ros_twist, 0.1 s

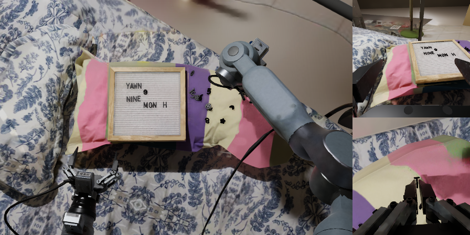R 630 -184 60, 13 -14 -98, -68 -73 2, 6. L 430 217 161, 97 -12 -23, -12 -99 2, 101. Camera 111 12 1365, 32 0 -95, -1 -100 0

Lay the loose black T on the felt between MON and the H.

right_twist: {linear: {x: -0.003, y: -0.002, z: 0.000}, angular: {x: 0.00, y: 0.00, z: 0.00}}
right_gripper: {position: 0.000}
left_twist: {linear: {x: 0.000, y: 0.000, z: 0.000}, angular: {x: 0.00, y: 0.00, z: 0.00}}
left_gripper: {position: 0.101}
